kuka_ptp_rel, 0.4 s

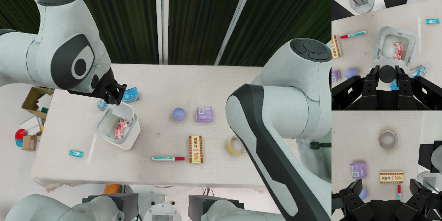R joints 0 -40 0 -154 1 111 45, 321 -243 297, -5 1 -100, -100 -1 5, 85. L joints -22 -27 12 -140 0 107 134, 371 178 319, -13 -6 -99, 17 98 -9, 27. Camera 106 -3 880, 38 1 -92, 3 -100 1

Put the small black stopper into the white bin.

L: PTP_REL {A1 1.82, A2 -1.33, A3 0.07, A4 -11.98, A5 3.49, A6 12.90, A7 6.82}
L: GRIP(0.1)
